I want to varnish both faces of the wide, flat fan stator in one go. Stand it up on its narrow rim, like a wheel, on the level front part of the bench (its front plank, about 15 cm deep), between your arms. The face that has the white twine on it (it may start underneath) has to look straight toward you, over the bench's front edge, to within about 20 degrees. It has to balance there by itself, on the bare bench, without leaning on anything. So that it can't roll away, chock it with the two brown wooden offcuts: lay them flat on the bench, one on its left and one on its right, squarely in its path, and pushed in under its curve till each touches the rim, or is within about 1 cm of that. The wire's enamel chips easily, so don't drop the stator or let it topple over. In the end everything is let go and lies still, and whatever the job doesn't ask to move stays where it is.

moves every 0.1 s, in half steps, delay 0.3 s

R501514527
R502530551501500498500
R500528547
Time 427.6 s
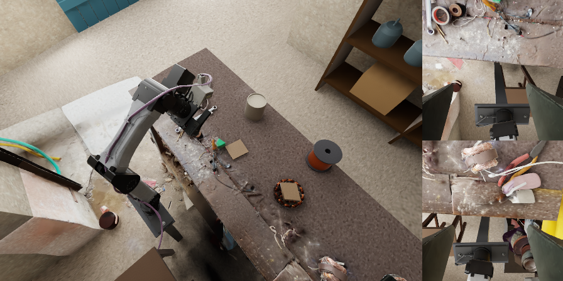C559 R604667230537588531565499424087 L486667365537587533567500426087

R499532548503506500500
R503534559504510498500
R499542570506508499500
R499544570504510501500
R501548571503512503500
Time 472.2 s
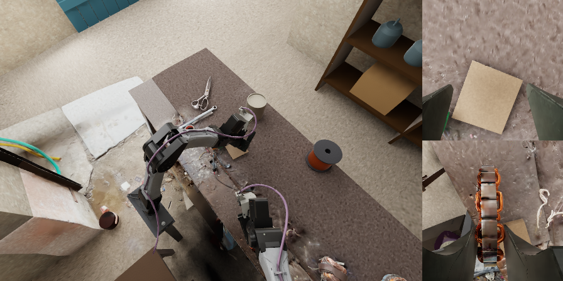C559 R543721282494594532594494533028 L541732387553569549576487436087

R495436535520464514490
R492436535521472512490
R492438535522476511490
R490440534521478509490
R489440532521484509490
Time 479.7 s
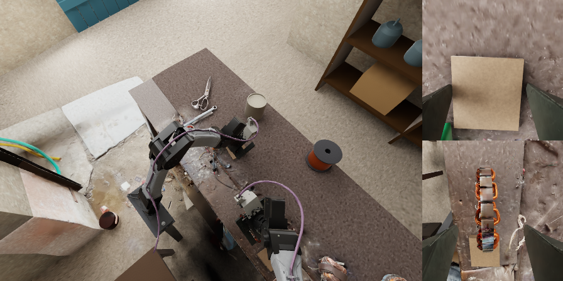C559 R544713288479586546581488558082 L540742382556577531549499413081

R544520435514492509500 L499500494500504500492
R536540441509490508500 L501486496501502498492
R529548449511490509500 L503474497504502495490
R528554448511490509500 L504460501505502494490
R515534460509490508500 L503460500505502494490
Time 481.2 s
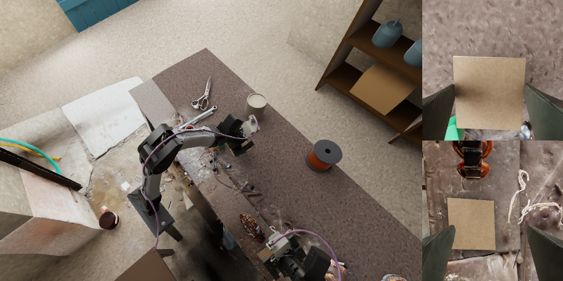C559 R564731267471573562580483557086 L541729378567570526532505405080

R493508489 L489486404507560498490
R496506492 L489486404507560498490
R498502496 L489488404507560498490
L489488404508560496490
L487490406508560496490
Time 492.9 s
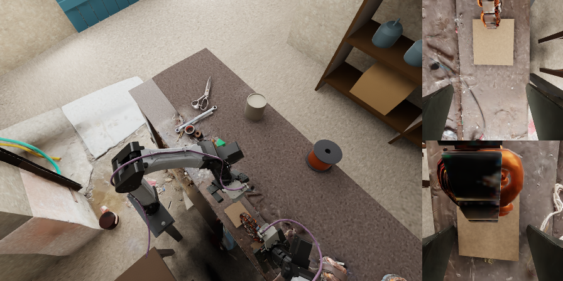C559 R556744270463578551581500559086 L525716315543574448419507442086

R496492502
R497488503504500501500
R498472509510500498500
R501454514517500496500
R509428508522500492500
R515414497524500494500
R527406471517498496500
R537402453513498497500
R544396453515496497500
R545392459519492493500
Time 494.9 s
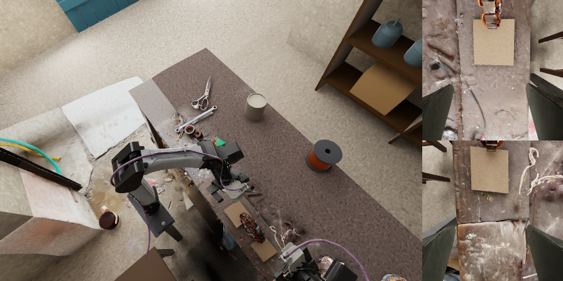C559 R567718254465575556581494559086 L525716315543574449419507442086

R500494503
hold
hold
hold
hold
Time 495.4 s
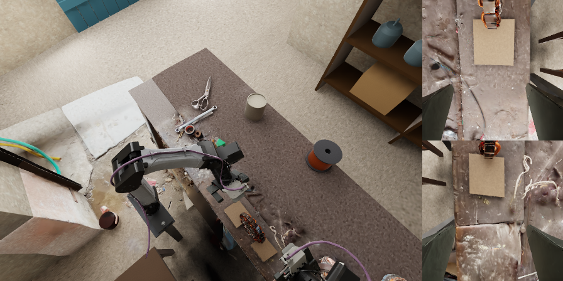C559 R567716255465573558580491559086 L525716315543574449419507442086

hold
hold
hold
hold
hold
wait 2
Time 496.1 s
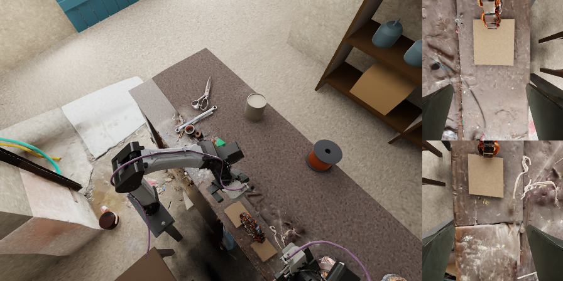C559 R567716256465573559580491559086 L525716315543574449419507442086

hold
hold
hold
hold
hold
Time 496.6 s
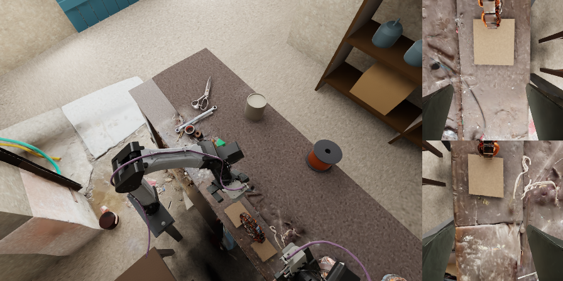C559 R567716256465573559581491559086 L525716315543574449419507442086

done
